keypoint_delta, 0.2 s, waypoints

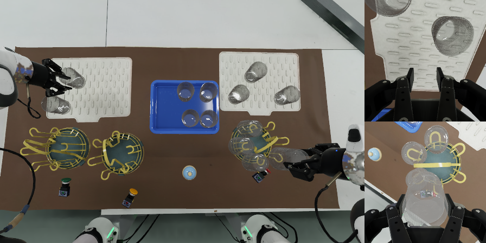R 364 558 -53, -20 98 -1, 82 17 54, 68. L -452 691 235, 19 98 10, -14 -8 99, 40. Camera 856, 2 99 12, 100 -2 0

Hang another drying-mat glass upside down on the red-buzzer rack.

R508500487556514520491493477 L490520515478505488475503497
